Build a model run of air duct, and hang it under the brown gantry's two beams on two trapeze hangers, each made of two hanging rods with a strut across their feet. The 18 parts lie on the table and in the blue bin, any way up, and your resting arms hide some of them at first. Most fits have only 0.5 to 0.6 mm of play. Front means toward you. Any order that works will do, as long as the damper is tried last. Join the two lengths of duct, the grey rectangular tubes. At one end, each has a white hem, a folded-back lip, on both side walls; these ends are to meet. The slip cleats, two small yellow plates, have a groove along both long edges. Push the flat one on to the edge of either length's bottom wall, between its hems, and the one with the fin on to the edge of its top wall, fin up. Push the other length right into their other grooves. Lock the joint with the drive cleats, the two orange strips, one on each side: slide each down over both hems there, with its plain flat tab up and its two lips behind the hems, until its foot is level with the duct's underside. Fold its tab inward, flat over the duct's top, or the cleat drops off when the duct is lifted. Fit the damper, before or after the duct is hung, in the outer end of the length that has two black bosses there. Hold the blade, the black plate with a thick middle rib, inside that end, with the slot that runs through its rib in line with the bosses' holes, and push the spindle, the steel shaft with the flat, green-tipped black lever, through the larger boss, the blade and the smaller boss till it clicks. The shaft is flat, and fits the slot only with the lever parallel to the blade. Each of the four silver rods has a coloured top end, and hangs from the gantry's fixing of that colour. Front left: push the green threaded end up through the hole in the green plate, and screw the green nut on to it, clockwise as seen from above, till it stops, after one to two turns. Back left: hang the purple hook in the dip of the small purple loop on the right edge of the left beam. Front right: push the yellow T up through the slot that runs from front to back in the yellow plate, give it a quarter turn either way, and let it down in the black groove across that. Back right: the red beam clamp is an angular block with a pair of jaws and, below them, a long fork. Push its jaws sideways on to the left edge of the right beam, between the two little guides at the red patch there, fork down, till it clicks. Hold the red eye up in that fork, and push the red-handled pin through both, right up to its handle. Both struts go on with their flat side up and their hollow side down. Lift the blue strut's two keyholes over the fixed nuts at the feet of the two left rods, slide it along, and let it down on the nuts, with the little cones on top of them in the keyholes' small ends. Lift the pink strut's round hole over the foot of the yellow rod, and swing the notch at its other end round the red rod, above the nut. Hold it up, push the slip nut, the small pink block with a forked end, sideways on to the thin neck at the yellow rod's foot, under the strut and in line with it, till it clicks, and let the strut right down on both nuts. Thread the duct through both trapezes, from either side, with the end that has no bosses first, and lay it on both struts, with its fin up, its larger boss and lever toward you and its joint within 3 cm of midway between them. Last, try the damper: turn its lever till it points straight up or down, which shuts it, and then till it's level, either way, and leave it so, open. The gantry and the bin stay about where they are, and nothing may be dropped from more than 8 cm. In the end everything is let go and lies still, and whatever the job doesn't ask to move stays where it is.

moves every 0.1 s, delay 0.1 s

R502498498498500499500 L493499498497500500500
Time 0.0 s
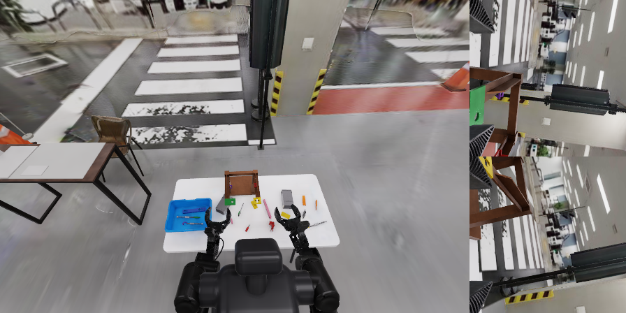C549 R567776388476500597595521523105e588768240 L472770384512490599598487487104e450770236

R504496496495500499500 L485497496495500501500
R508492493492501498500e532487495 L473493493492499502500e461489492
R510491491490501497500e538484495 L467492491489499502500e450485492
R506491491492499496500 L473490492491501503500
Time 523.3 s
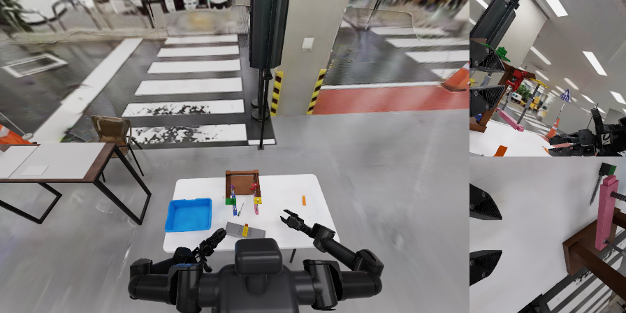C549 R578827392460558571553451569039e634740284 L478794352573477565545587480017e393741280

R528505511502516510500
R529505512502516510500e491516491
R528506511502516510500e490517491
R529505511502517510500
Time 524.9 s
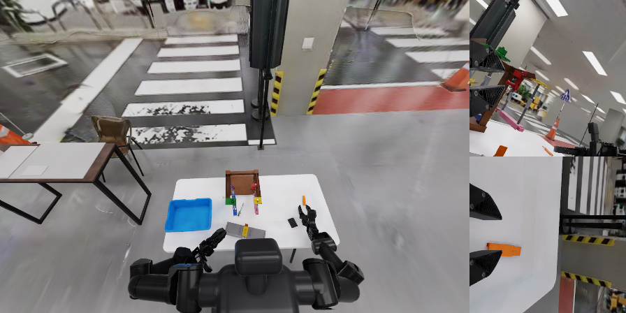C549 R619834410507540591600494495039e618759282 L478794352573477565545587480017e393741280

R508500505501505503500
R508500504501505503500
R506499503501503502500
R506499503501503501500
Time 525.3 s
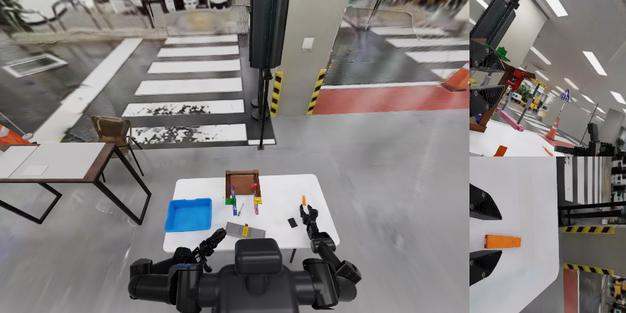C549 R622835411511539591599497489039e616761283 L478794352573477565545587480017e393741280

R506499504501504502500
R506499504501504503500
R504499503
R502499502
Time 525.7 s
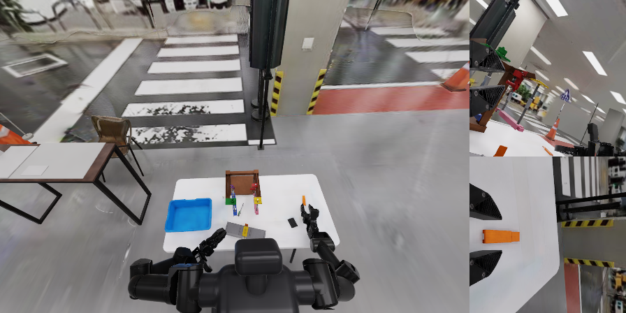C549 R624835412514539591599500484039e615761283 L478794352573477565545587480017e393741280

hold
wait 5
R500502502
R500504503
R501507506
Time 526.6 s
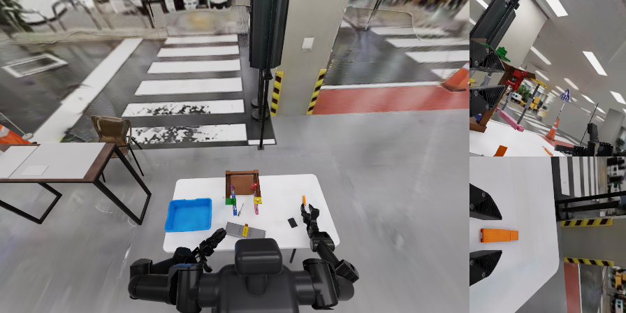C549 R625835413514539591599501484039e613762285 L478794352573477565545587480017e393741280

R501510507
R501511508
R502511508
R502507506
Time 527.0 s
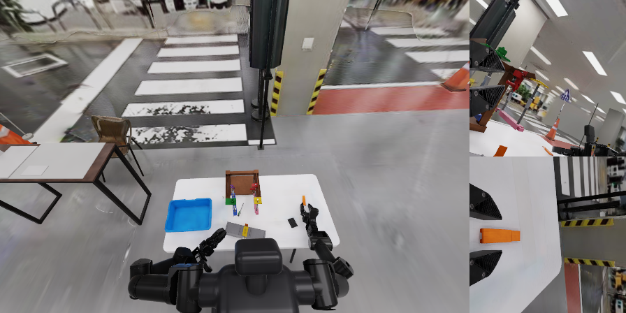C549 R625839416514539591599501485039e609764289 L478794352573477565545587480017e393741280

R501506504
R500506504
R500507504
R501505504
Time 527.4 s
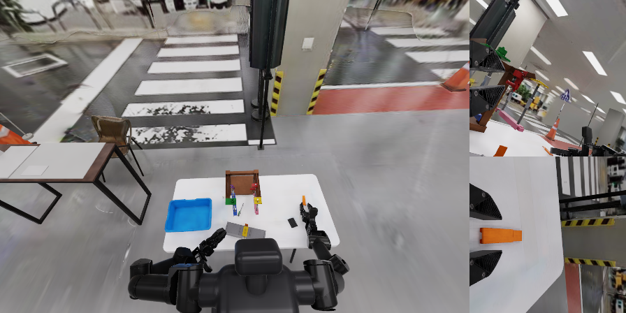C549 R625841417514539591599501484039e606764293 L478794352573477565545587480017e393741280

R501505504
R500505504
R500504502499500499460
R500502500499500499460
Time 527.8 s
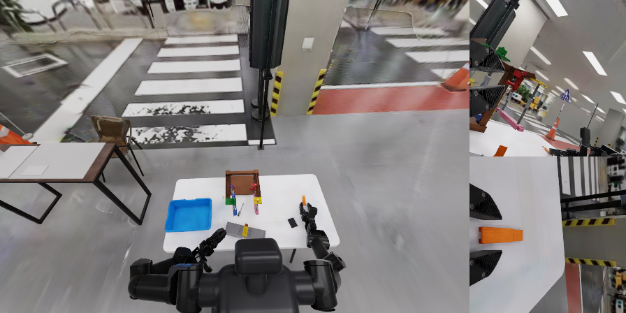C549 R626843419514539591599501484034e603765296 L478794352573477565545587480017e393741280

R500501500500500500470
R499500500500500500479
R500500500500500500479
R499500500500500500479
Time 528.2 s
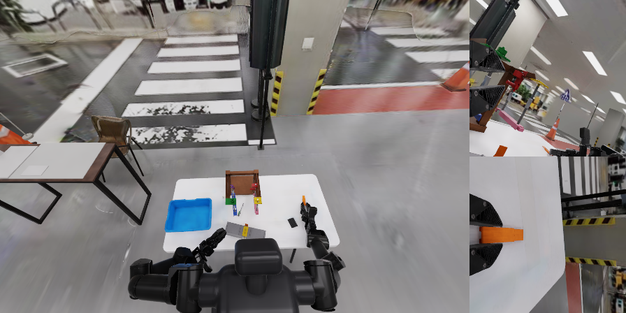C549 R625843419515539591599500484022e603765296 L478794352573477565545587480017e393741280

hold
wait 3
R500496499
R500492499
R499483500
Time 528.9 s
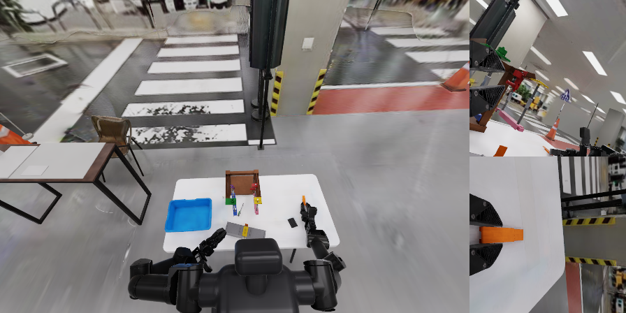C549 R626842418515539591599500484022e606764294 L478794352573477565545587480017e393741280

R497476500500499500490
R486472495503495499490
R477473489505492498490
R483488490503495499490
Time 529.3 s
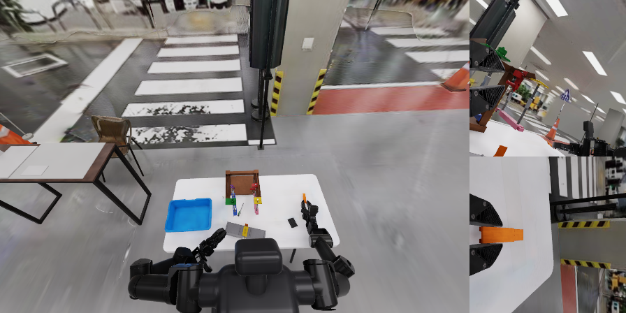C549 R623833417512536592599499487022e612762288 L478794352573477565545587480017e393741280

R481491489503494499490
R473488486505492498490
R469487483505491497490
R469488482505491497490
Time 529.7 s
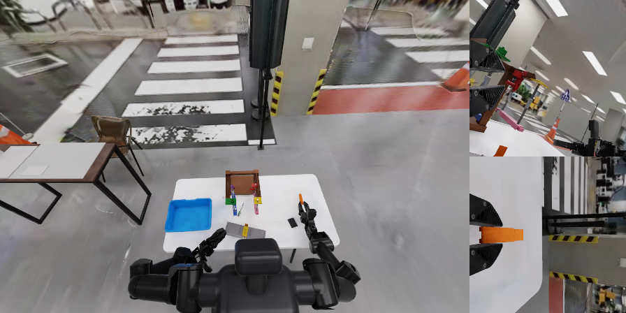C549 R614827412504530595600497497022e616761281 L478794352573477565545587480017e393741280

R469486483506490497490
R469488482506490498490
R468488482505490498490
R468488482505491497490
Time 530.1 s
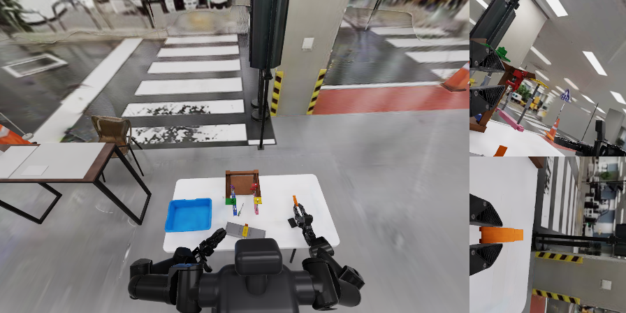C549 R602822405492522597599493510022e618760276 L478794352573477565545587480017e393741280

R469487482506491497490e501500487
R469488482506490498490 L501496498499501501519
R470487482506491498490 L502492495499503502519
R470486483506491498490 L503489494499503501515
